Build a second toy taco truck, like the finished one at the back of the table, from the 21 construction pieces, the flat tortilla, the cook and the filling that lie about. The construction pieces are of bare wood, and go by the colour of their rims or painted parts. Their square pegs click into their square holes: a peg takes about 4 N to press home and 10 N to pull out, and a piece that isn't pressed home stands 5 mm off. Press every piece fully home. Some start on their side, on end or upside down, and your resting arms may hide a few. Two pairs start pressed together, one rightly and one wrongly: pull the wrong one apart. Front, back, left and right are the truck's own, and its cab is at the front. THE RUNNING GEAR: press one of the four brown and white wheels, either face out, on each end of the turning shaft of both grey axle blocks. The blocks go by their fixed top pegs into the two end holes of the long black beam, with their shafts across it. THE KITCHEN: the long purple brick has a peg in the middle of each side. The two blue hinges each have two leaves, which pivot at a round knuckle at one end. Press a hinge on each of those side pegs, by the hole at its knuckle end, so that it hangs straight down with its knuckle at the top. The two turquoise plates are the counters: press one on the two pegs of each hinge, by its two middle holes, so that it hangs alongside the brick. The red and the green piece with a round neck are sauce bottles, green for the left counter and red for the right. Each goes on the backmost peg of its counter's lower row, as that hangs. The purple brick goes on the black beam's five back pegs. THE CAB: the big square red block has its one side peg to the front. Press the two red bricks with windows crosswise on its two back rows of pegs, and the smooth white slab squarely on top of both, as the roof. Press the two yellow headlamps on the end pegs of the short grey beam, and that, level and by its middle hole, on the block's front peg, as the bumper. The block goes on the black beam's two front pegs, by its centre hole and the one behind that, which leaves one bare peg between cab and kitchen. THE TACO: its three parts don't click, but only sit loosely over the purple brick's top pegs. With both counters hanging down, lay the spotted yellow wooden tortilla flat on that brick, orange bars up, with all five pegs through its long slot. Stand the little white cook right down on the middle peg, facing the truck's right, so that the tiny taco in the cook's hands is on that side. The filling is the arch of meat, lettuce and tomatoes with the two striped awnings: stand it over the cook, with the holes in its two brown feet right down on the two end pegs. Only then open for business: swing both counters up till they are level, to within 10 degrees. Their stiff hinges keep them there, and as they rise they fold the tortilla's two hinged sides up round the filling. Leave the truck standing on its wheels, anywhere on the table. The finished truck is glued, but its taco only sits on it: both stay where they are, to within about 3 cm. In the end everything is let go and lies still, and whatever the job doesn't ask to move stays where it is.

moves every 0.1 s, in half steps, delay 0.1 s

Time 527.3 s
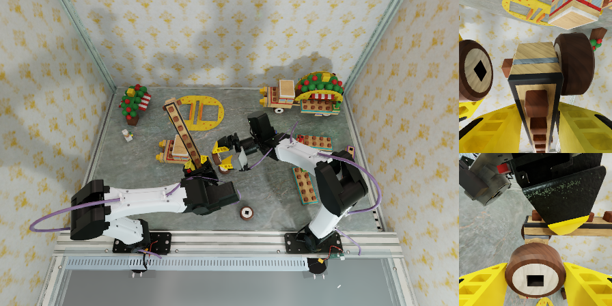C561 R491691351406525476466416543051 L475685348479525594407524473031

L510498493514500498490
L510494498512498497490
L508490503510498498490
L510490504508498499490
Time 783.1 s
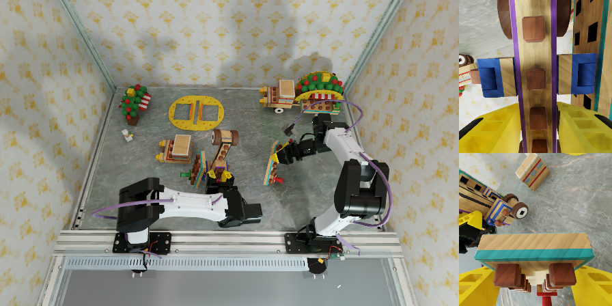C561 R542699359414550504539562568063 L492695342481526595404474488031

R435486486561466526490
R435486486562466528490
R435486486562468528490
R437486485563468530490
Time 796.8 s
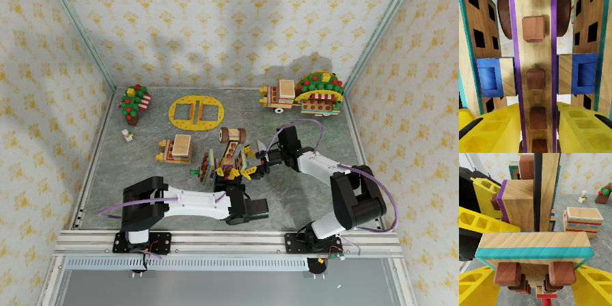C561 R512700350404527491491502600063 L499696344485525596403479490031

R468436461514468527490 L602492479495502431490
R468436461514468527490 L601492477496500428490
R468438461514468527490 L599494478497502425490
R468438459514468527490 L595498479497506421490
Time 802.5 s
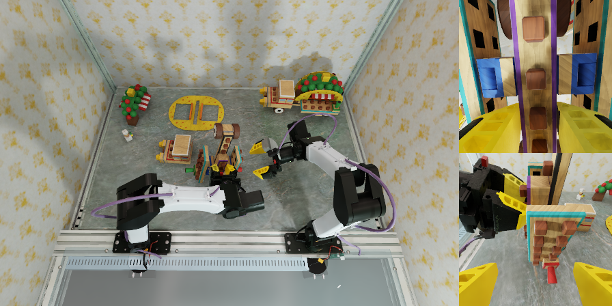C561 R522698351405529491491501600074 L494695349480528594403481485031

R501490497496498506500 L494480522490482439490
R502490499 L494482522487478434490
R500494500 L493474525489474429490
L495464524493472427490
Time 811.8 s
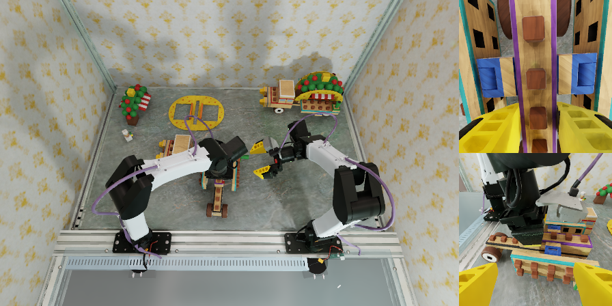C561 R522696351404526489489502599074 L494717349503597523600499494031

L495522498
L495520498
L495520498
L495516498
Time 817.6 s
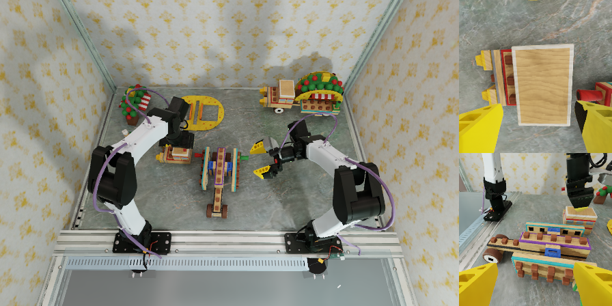C561 R522696351404526489489502599074 L453714379499597523600502495071

L505508502499502492500
L504508500498502494500
L504504500
hold
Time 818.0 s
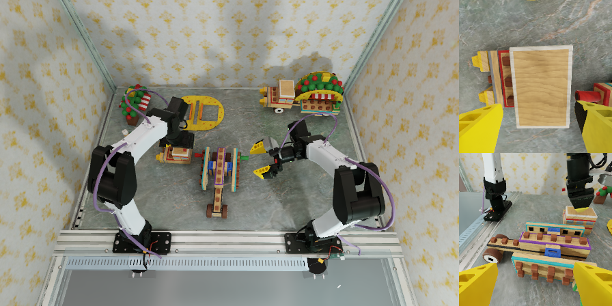C561 R522696351404526489489502599074 L454715379501597523600500495071

hold
hold
hold
hold
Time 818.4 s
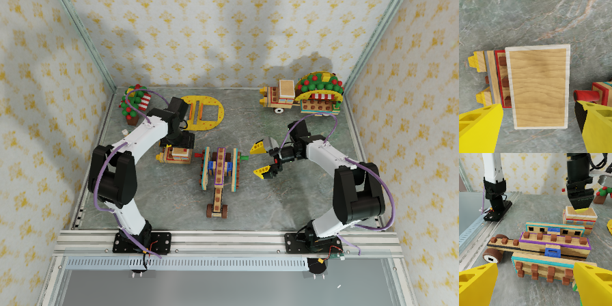C561 R522696351404526489489502599074 L454715379502597522600499494071

L500508504
L500516506
L500522506
L500518504
L500516504
L500516506
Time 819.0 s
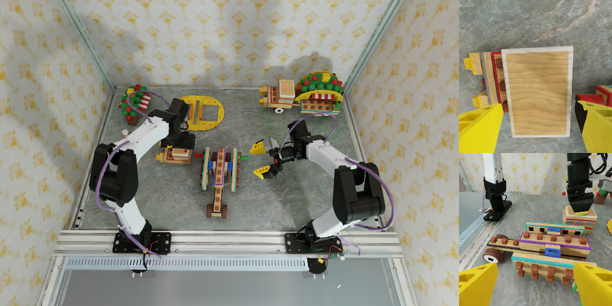C561 R522696351404526489489502599074 L454718380502597522600499494071

L500518506
L500522504
L500516504
L499510503
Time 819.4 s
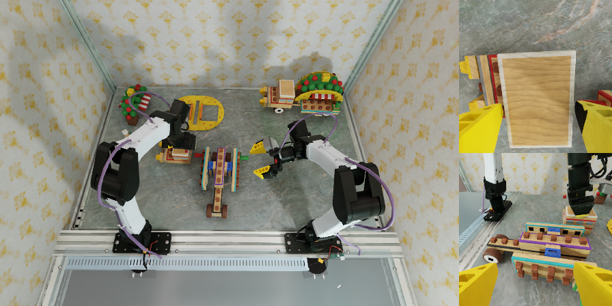C561 R522696351404526489489502599074 L454720381502597522600499494071

L501504502
hold
hold
L499504498
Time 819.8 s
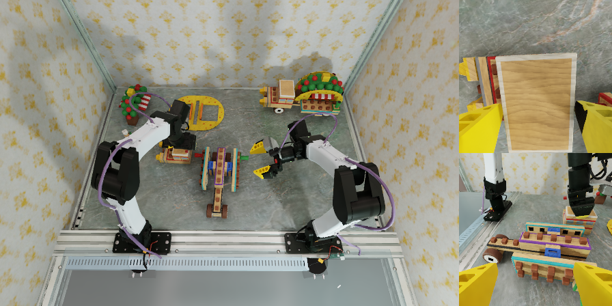C561 R522696351404526489489502599074 L455721381502597523600499494071

L499504498
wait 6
L501506502
L501512502
L500516504
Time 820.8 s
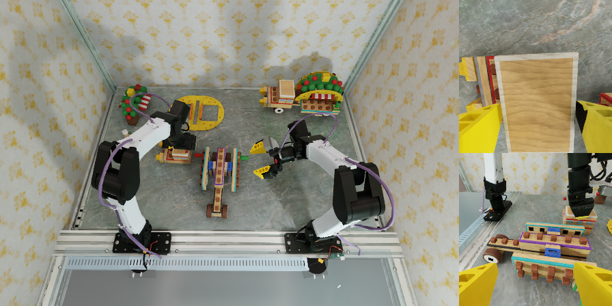C561 R522696351404526489489502599074 L454721381502597522600499494071

L500516504
L500514506
L500512506
L500512506
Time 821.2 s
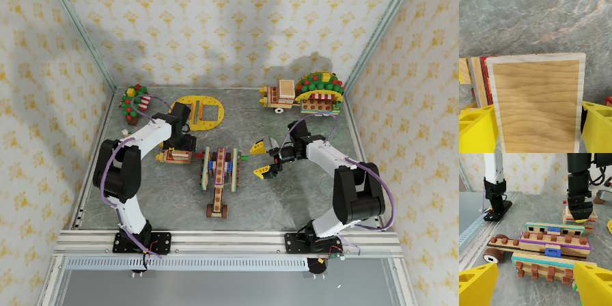C561 R522696351404526489489502599074 L455724381502598522600499494071

L500512506
L500510506
L499510507
L498506505
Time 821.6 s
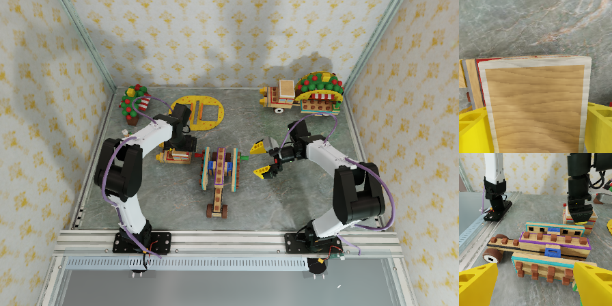C561 R522696351404526489489502599074 L455726382502598522600499494071

L499502503
L499500503
hold
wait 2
L498500501502500499460
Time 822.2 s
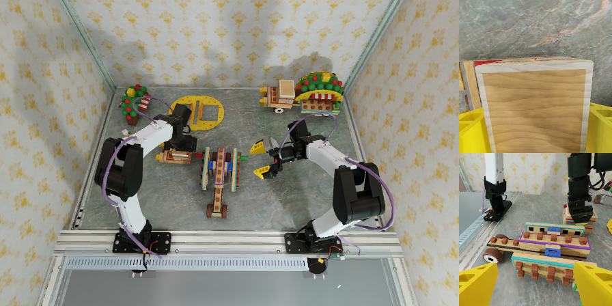C561 R522696351404526489489502599074 L455727382502597522600499494071

L498500501502500499460
L498500501502502499460
L498500501502502499460
L498500501502502499460
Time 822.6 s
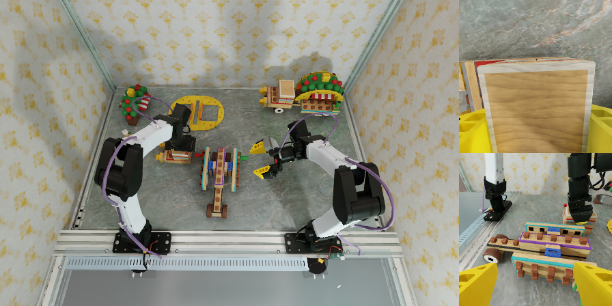C561 R522696351404526489489502599074 L455727383502597523600499494063

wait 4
L500476500
L500452500
L498430501
L501406502
L488402512504490500490
L475404519508480499490
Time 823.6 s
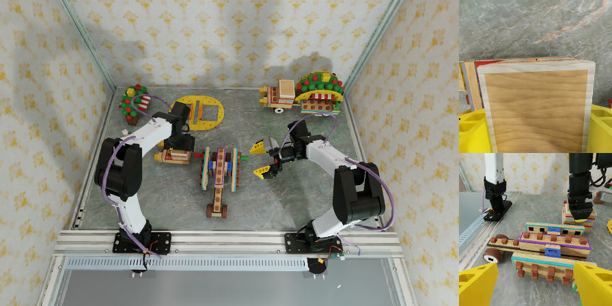C561 R522696351404526489489502599074 L454724382501598520600500494063

L471422514508466499490
L474438506506454500490
L482446503506446500490
L483448507507442501490
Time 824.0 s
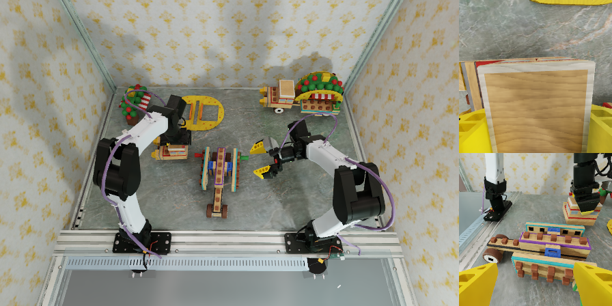C561 R522696351404526489489502599074 L451719384500598520600498507063

L483450511508440503490
L481456512508438503490
L481464510507438506490
L479470507503438507490
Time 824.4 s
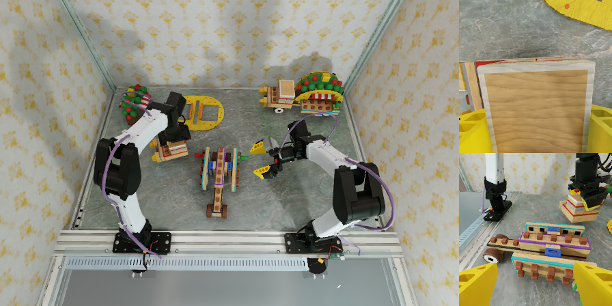C561 R522696351404526489489502599074 L450716385496598520595497532063

L479470507503438507490
L479468507503438507490
L478468505505438507490
L475468502503438507490
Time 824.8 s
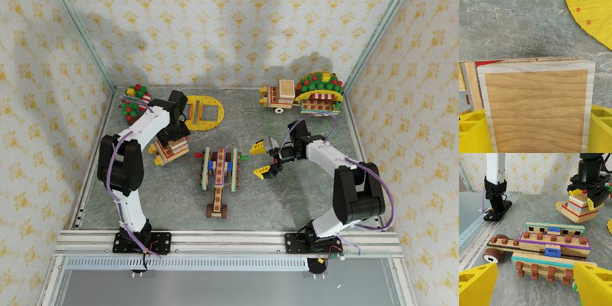C561 R522696351404526489489502599074 L448717387491598518583498556063

L474470500503436507490
L472472501501436508490
L470472500502436510490
L469472498500436511490
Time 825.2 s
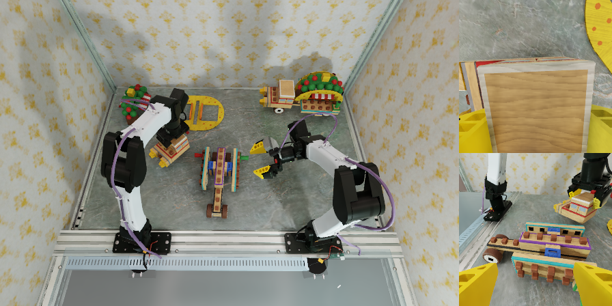C561 R522696351404526489489502599074 L447717388487598514565497576063

L470474495500438511490
L469474494500438511490
L470476491498438512490
L470476491498438512490
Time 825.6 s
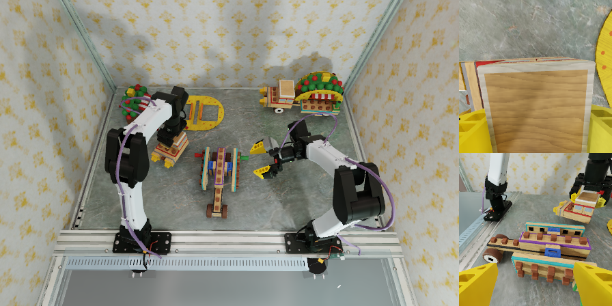C561 R522696351404526489489502599074 L445718390484598510542498591063

L473476488498444512490
L476476484496452510490
L478474483496460510490
L478474483496464510490
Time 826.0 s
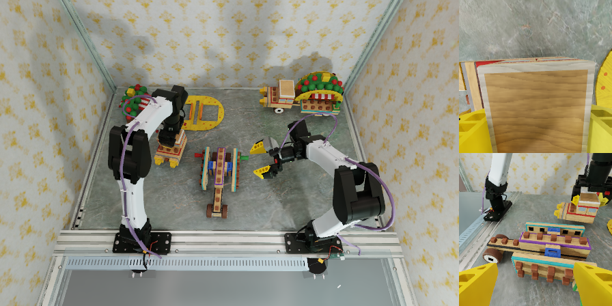C561 R522696351404526489489502599074 L444719391482598506519498598063

L480486483496472510490
L481498482496480510490
L484508483496488510490
L486518482494492511490
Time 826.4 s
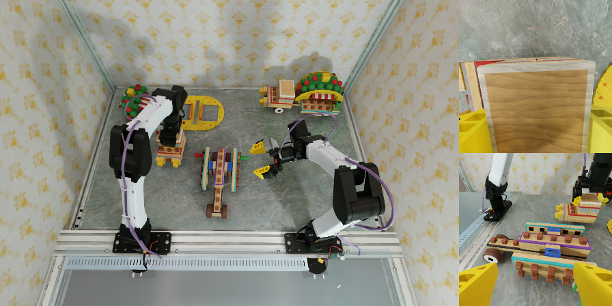C561 R522696351404526489489502599074 L443720391481598504509498600063

L486512487496494510490
L488500492498494510490
L489490494499494509490
L488494492499494509490
